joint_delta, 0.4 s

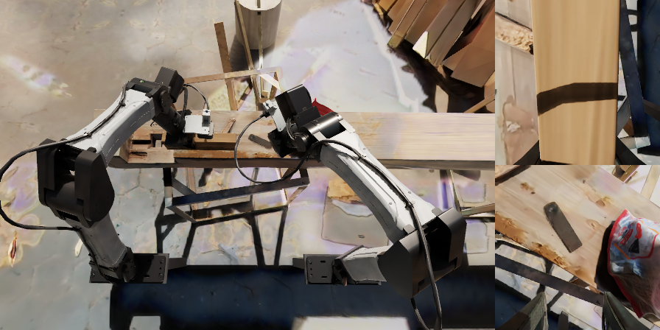R joints 29 93 75 -48 2 -6, 342 -120 155, 38 17 -91, 54 -84 7, 39. L joints -16 116 90 -62 19 74, 361 134 81, -5 -33 -94, -100 3 4, 31. Camera 38 -22 812, 32 -1 -95, 1 -100 1

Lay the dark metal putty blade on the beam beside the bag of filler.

R527373464481638709501 L486529456597496473469
